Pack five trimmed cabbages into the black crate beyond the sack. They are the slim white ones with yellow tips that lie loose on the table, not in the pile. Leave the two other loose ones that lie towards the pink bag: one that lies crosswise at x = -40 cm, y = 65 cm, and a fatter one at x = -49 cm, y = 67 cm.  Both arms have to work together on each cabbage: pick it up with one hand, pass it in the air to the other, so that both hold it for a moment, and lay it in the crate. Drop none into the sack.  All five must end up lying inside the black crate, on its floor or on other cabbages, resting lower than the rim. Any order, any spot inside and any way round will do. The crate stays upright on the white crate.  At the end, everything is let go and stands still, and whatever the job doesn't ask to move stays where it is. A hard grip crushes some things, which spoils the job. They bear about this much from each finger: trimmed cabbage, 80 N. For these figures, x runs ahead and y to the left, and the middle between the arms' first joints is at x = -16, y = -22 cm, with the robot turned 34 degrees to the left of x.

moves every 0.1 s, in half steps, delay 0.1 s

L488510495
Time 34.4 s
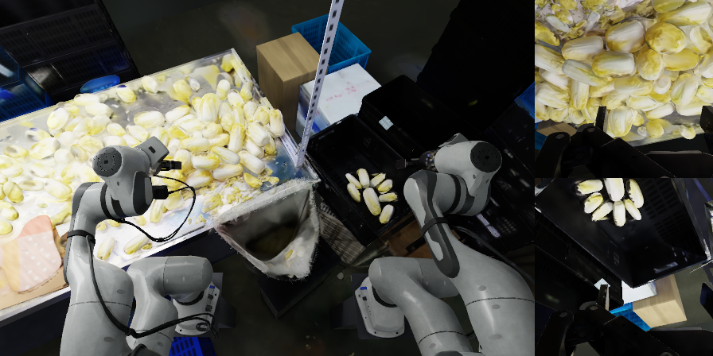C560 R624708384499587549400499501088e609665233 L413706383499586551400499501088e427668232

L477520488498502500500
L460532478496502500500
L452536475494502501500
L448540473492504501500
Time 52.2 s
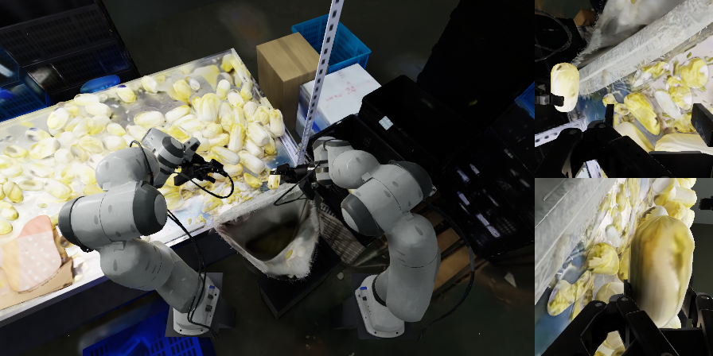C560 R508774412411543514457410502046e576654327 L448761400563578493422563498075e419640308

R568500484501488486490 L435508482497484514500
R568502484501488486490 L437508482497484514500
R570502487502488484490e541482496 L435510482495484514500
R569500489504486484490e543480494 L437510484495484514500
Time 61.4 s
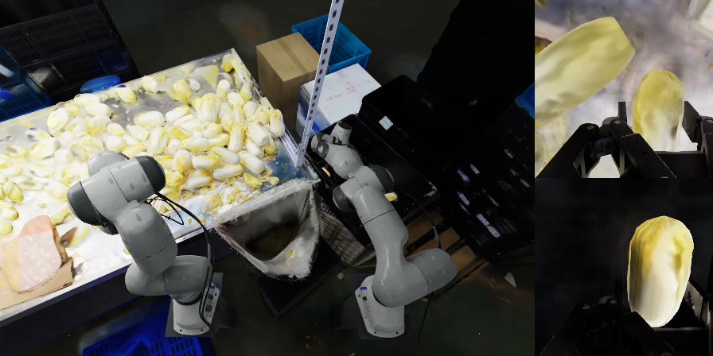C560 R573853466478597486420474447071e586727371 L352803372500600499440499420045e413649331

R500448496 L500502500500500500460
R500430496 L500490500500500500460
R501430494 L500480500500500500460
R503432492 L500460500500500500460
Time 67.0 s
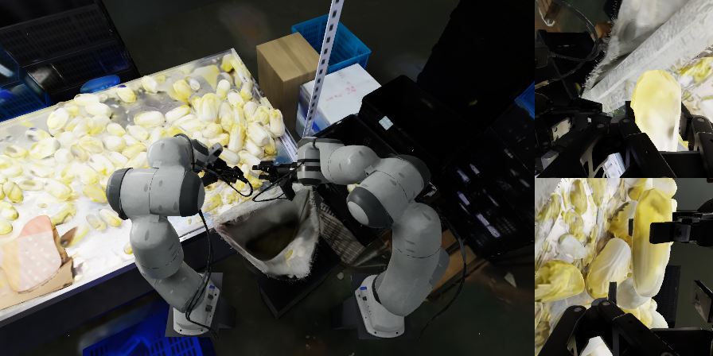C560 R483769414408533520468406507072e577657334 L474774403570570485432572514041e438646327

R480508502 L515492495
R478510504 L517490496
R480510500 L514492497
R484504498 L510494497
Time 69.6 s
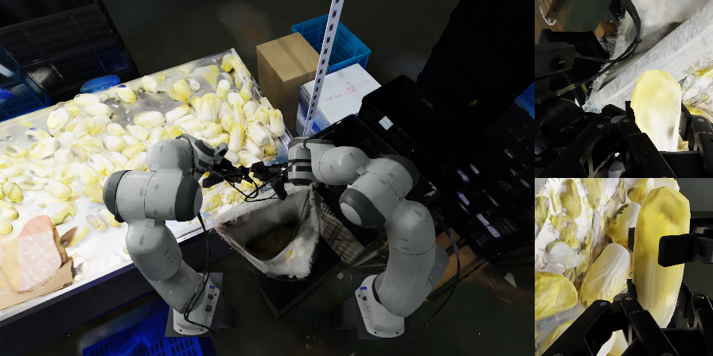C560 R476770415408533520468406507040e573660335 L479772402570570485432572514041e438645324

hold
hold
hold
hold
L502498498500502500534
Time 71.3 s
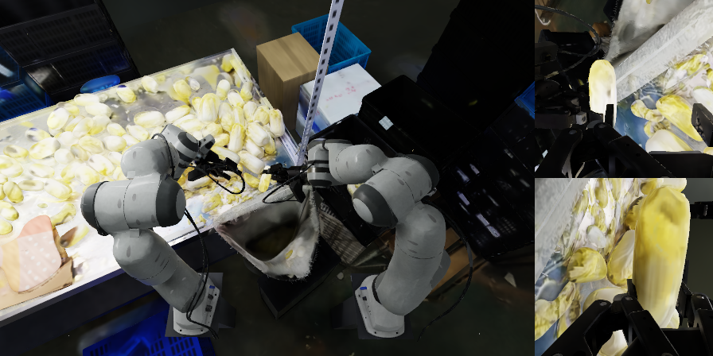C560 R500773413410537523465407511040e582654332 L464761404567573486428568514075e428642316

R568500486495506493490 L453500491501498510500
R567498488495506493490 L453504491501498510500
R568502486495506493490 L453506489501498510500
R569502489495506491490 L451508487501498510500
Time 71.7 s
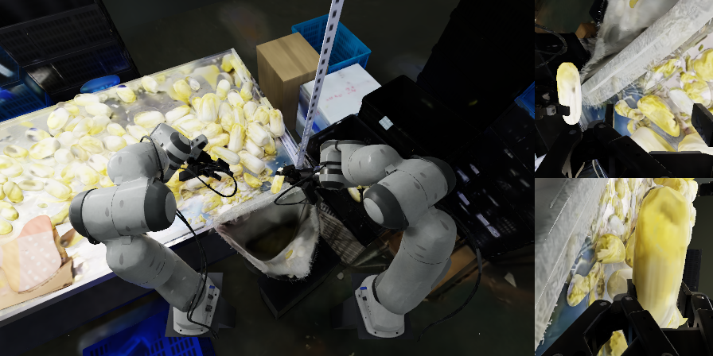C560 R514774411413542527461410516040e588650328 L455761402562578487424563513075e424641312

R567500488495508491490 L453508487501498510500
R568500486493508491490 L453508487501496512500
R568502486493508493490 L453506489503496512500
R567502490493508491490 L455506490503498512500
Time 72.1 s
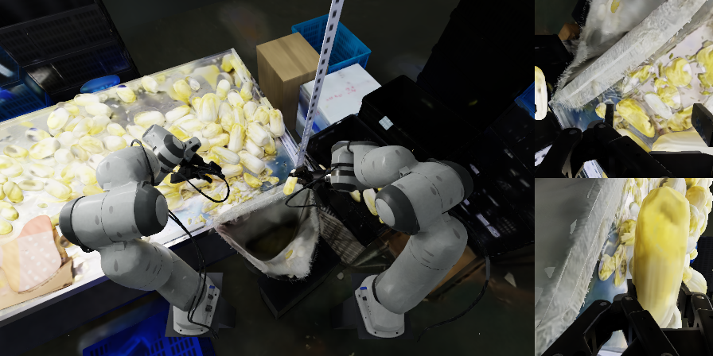C560 R529775409418549530456413523040e593646324 L446762399556582489419557513075e420640308

R567502492495508491490 L451508487501498512500
R567500494493508491490 L453508489501498512500
R568502499493510491490 L453508489503496512500
R568504506493510489490 L453508487503496512500
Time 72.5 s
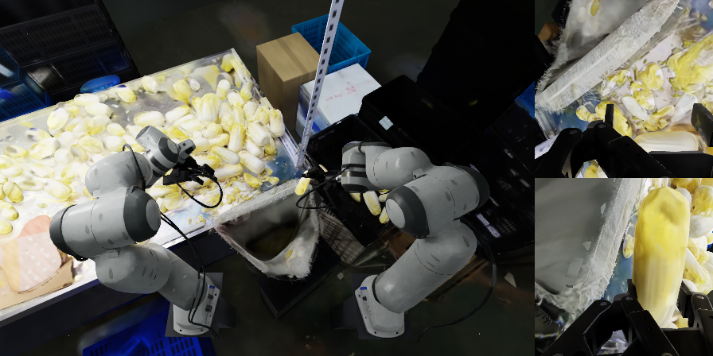C560 R543776409424556534452418531040e598644321 L437763397549587491414550512075e417640304

R563504510493510489490 L453508485501496512500
R563506518493508491490 L453506487501498512500
R562506526493510491490 L453506489503498512500
R557506534493510491490 L453506487503496512500
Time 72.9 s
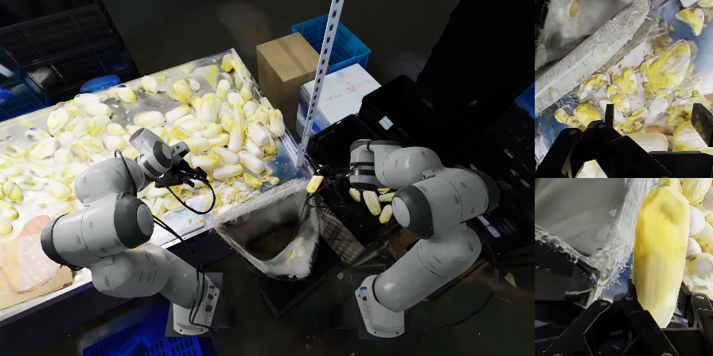C560 R557777414432563537449423539040e601644321 L427764395542591493410542510075e415640300

R551508539493508489490 L455508488501496512500
R544510546491508489490 L455508488501498514500
R545510551491510489490 L455508490501498514500
R537510554493510489490 L453506487503496512500
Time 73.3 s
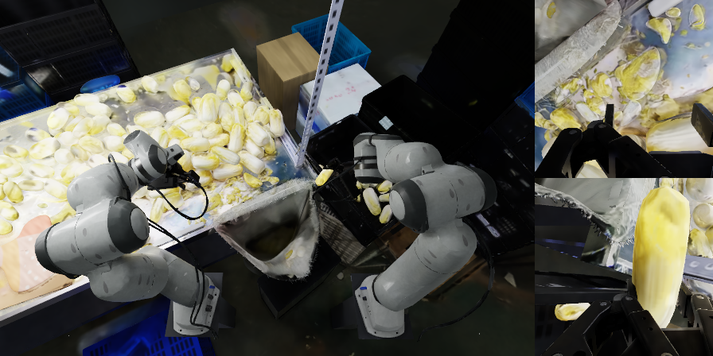C560 R567779423440570538447429547040e600645325 L419766393533594494406534509075e413640296

R535510556493510489490 L451506487503496512500
R528510559491510489490 L453508487503498512500
R526510563491510489490 L457508488501498512500
R524508563493510491490 L455508488501498512500
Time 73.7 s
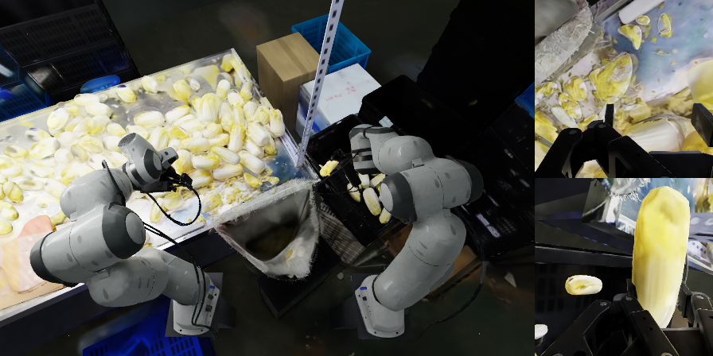C560 R574781436449577538445436555040e596649332 L409767390526597496404526507075e412640293

R524510563493510491490 L453506487501498512500
R524510561493508491490 L455508490503496512500
R524510563493508489490e494526538 L455510490503496512500
R526510563493510491490e496528538 L455512488501498512500
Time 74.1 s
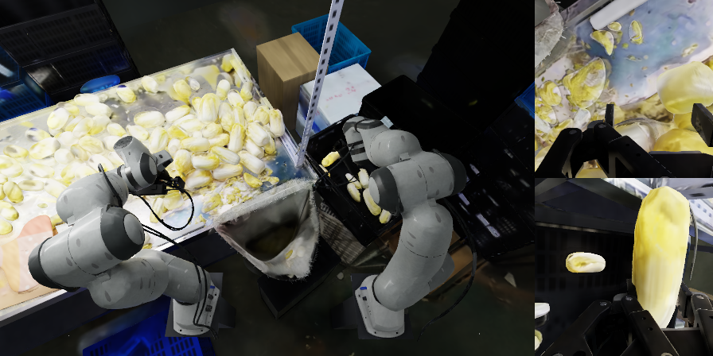C560 R579783449457582538445443561040e593655339 L400768388518598498402518505075e412640292

R526508563493510491490 L455510488501498510500
R524510563493508491490 L455512492501498510500
R522510562493508491490 L453514489501498510500
R524510563493508491490 L453516489501498510500
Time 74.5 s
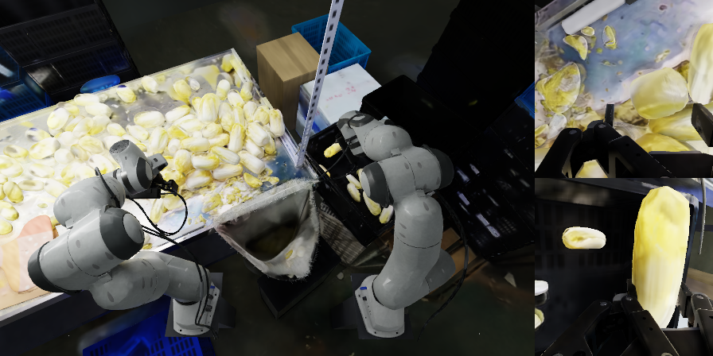C560 R585785462465586538447449567040e591661347 L391770386511599499401511504075e412640291

R524508563493508493490 L453514491501498510500
R524508563493508493490 L453516489501498510500
R524510563493506493490 L453516491501498510500
R515506536496502496490 L473510493
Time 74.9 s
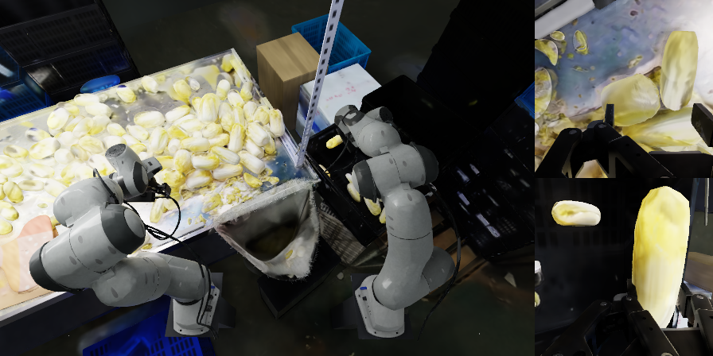C560 R590787476472589536448455573040e588669354 L382773384504600500400504503075e413640293

R513504531496502498490 L476510496500500504500
R517502532496504498490 L472510495500500504500
R518506540496504496490 L466512495499500506500
R510508523 L480508496
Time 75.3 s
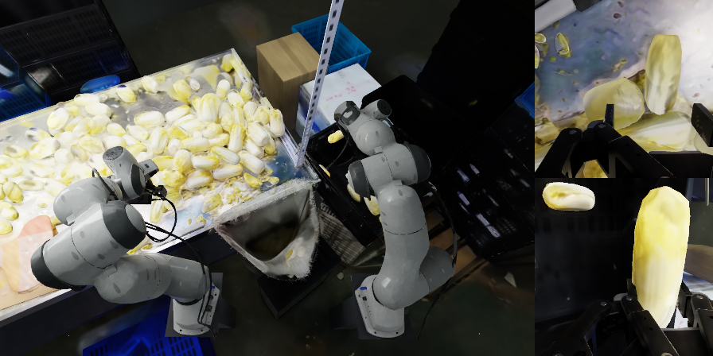C560 R593788483475590535449457574040e587675358 L377774383502600500400502502075e413640294

R507504515 L486506497
R509500515498502500490 L482508496
R512502519 L480508496
R509504515 L484506498
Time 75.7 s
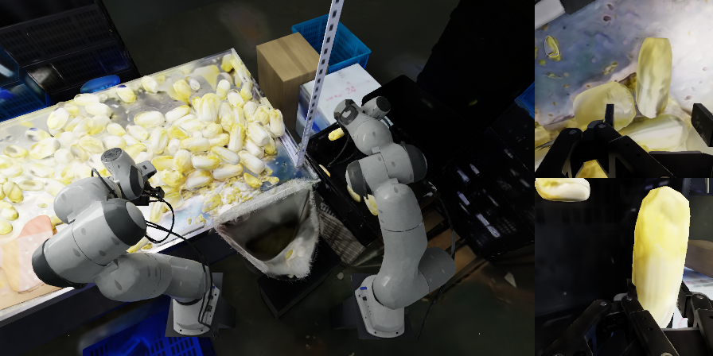C560 R594788487477591535449458575039e588678360 L375775382501600500400501502075e413640295

R507502513 L488506499502498502500
R509502511496502500490 L486506499
R509502513 L486508497
R507502513 L486506497
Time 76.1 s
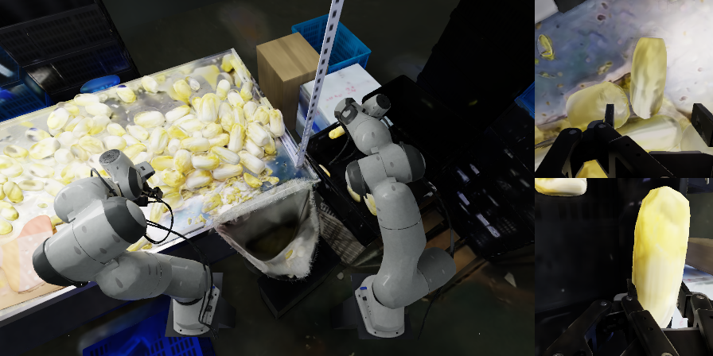C560 R595789489477591534450459576039e588681362 L373776382501600500400501501075e413640296

R505502507 L490504499
R504502500 L494502499
L496502500
L496502500
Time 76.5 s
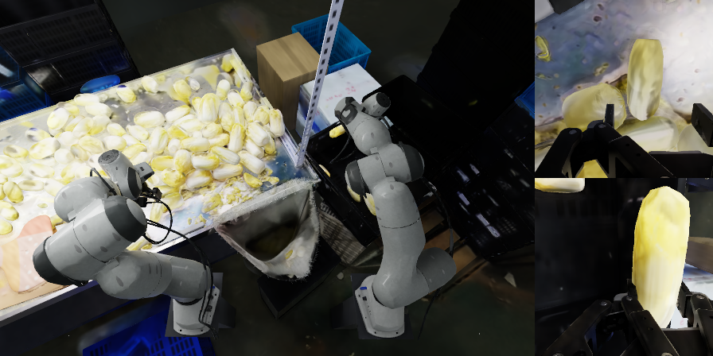C560 R595789490477591534450459576039e588682363 L372776382500600500400500501075e413640297

L496502500
L496502500
L496502500
hold
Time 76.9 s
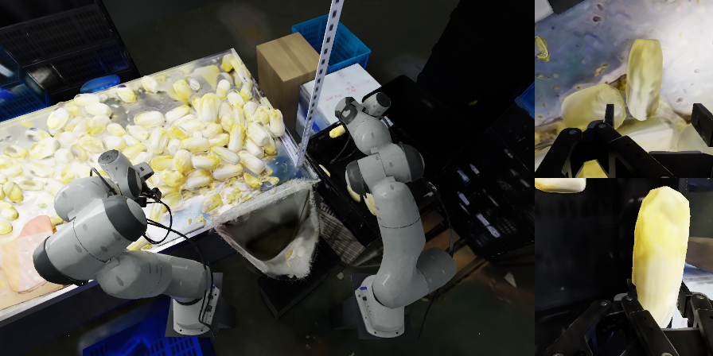C560 R595789490477591533450459576039e588682363 L372776382500600500400500501075e413640297

hold
hold
R502516500 L500506498
R500530500 L500510496
R502552500 L501514494
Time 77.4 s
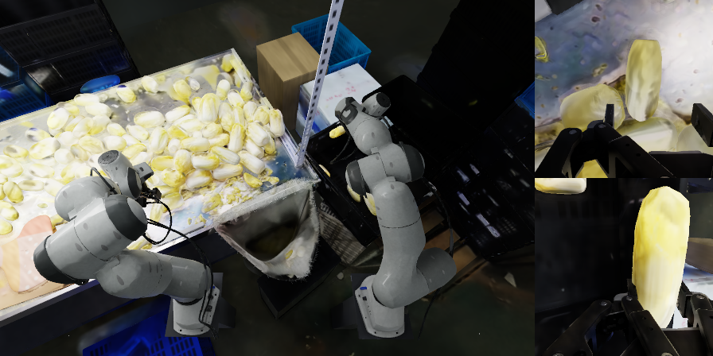C560 R596792490477592533450460577039e589684364 L372777381500600500400500501075e413640298

R500562504 L501516492500502500500
R500568504 L499520490
R501566506 L499524488
R499564506 L501526488500502500500
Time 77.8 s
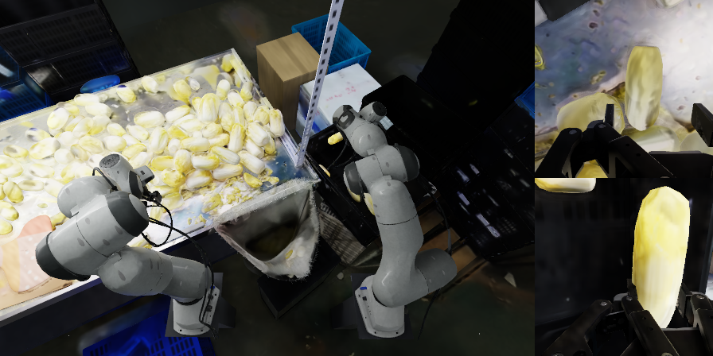C560 R596805489477592533450460577039e589691367 L371781379500600500400500502075e413640300

R499564506 L501526488
R499564506 L501526490
R501564506 L501526490500502500500
R502564504 L503528490
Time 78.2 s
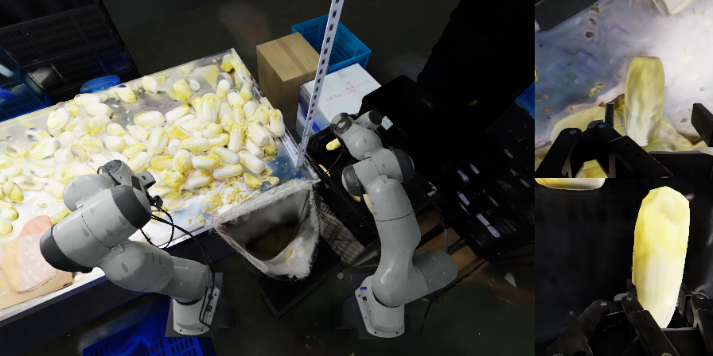C560 R596819489477592533450460577039e590700370 L371786377500600500400500504075e414640305

R500564504 L501528492500502500500
R500564504 L501530494
R499566506 L500528496
R501566506 L502530498
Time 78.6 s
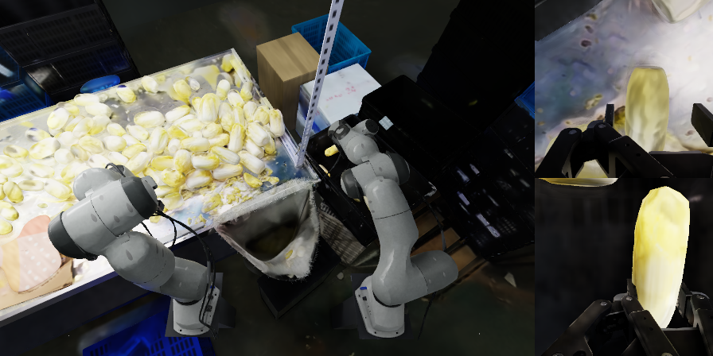C560 R596833489477592533450460577039e591711373 L371792375500600499400500504075e416642312

R501566506 L502528500
R499536506 L504518502
R500532504e514528503 L502514502
R498532504e514528503 L502514502
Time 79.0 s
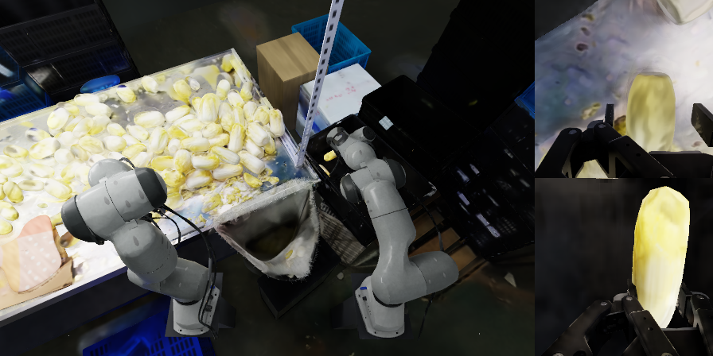C560 R595842490477591533450460576039e593720374 L371797375500600500400500505075e418643320

R504544500 L500520500
R502530502 L502512502
R498516504 L502506502
R498516504 L502506500
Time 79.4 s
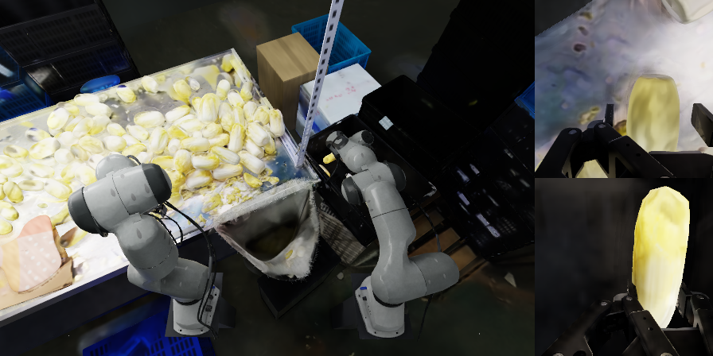C560 R595848490477591533450459576039e595725374 L371799375500600499400500504075e419645324

R502524500 L504508500
R502522500 L502510502
R502514502 L500506502
R500514502 L500506502
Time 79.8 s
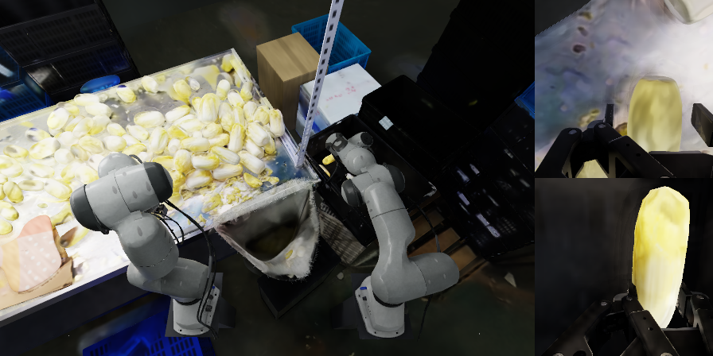C560 R596852490477591533450459576039e595729374 L371801375500600500400500505075e420645326

R500518502 L502506502
R500516502 L502506502
R502508502
R500504500
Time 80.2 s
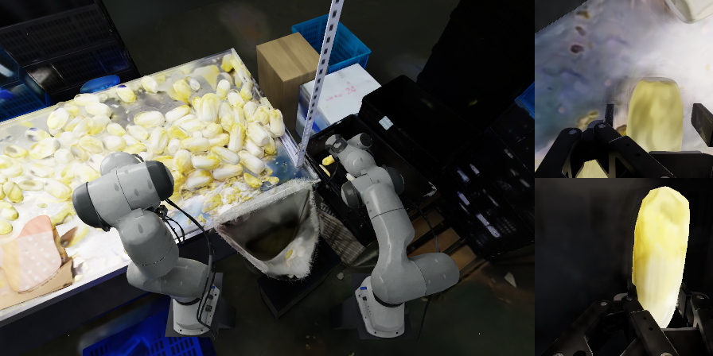C560 R596854490477591533450459576039e596731374 L371802375500600500400500505075e420646327

R500504498
R500504498
R500504498
R500504498
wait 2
R500502500500500498533 L502500500500500500460
R500502500500500498533 L502500500500500500460
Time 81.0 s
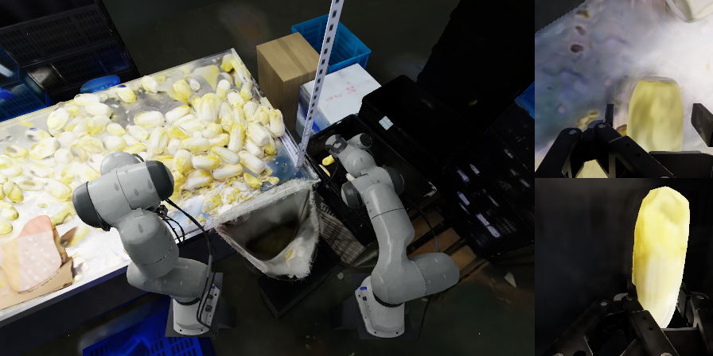C560 R596854490477591533450459576039e596731374 L371802375500600500400500505073e420646327

R500498500500500498533 L502500500500500500460
R502492498500500500525 L500500498500500500460
R504470496500500500516 L500500498500500500460
R502446498500500500507 L500502498500502500460
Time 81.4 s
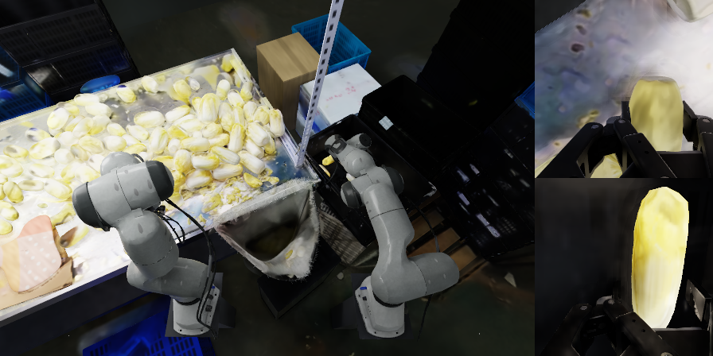C560 R596853490478592534449460576073e595728374 L372802375500600500400500505047e420646327

R494424497 L500492498500502500460
R493426491 L500484500500500500460
R496432482 L500468500
R494432477 L500462500
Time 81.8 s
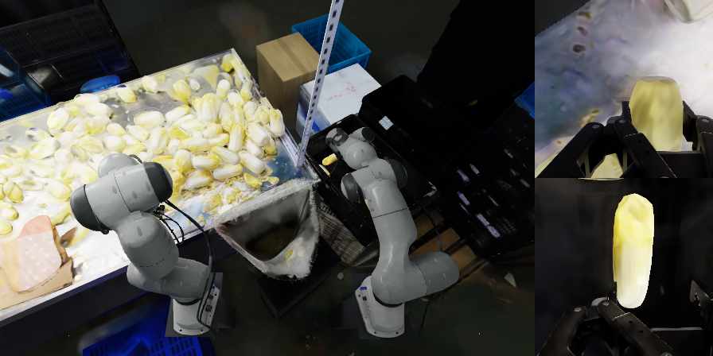C560 R595839489478591534449460576072e592714373 L372799375500600500400500505047e419644322

R489434467 L500456498
R486436462 L502454500
R484444454 L506452503
R482448452e498422476 L508454503
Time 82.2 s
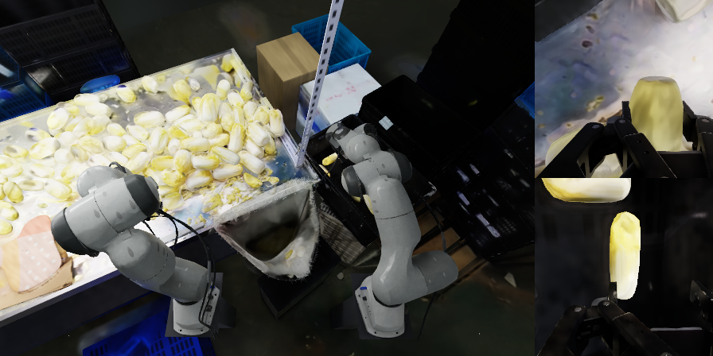C560 R592826482478592534449460576072e590698370 L372790376500600500400500505047e415641309

R481450448e504424474 L514458503
R481450448502498502500 L518460504500500498490
R483452446502496504500 L525464508499502494490
R483452448503494506500 L527466509499502494490
